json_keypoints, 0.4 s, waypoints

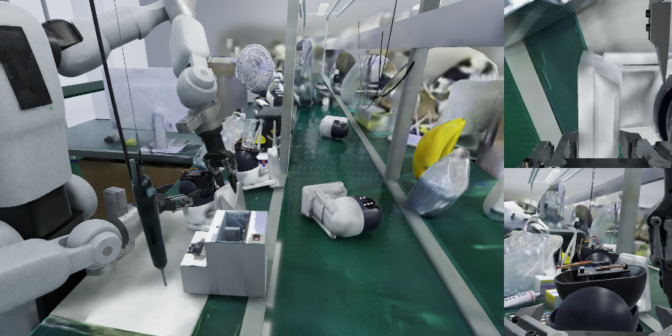R 298 210 150, 29 96 -2, 95 -29 7, 102. L 416 227 142, 23 7 -97, -92 34 -19, 38. Camera 610 -473 517, -16 91 -39, 98 18 0
{"right": {"points": [263.0, 94.8, 152.0, 239.8, 227.2, 145.8, 356.1, 192.0, 154.3]}, "left": {"points": [388.9, 218.3, 259.0, 389.9, 237.1, 137.0, 442.9, 217.2, 148.0]}}

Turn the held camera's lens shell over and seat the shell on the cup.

{"right": {"points": [278.9, 146.0, 151.6, 255.6, 278.4, 146.4, 371.8, 243.2, 155.9]}, "left": {"points": [388.9, 218.0, 259.2, 407.0, 230.4, 140.8, 425.4, 223.6, 144.5]}}
